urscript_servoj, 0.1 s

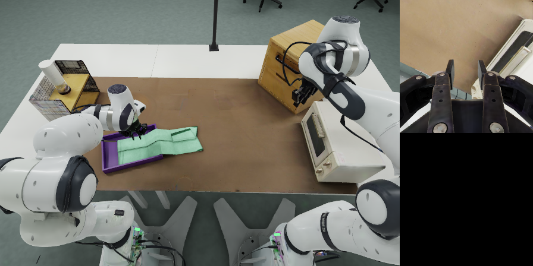R joints 20 -19 -16 -113 -5 93 -24, 453 -376 338, 0 0 -100, 51 -86 0, 33. L joints 3 -14 -11 -147 -2 132 -15, 428 365 91, 0 4 -100, 21 -98 -4, 32. Camera -165 16 1008, 56 2 -83, 3 -100 -1
servoj([0.3454, -0.3305, -0.2803, -1.9661, -0.0804, 1.6166, -0.4190]) # right
rq_move(159) # right
servoj([0.0548, -0.2441, -0.1934, -2.5686, -0.0317, 2.3019, -0.2697]) # left
rq_move(164) # left

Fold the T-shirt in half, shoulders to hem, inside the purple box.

servoj([0.0192, -0.1365, -0.2367, -2.4683, -0.0621, 2.3110, -0.3225]) # left
